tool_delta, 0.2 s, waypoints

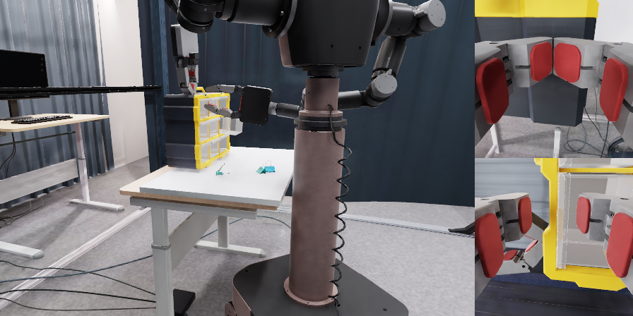R -122 57 1352, -95 -14 28, -13 99 3, 54. L -191 44 1316, 4 99 14, -33 14 -93, 4. Camera 355, 0 23 97, 100 0 0

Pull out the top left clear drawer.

R500499501500500500500 L500500500500500500499
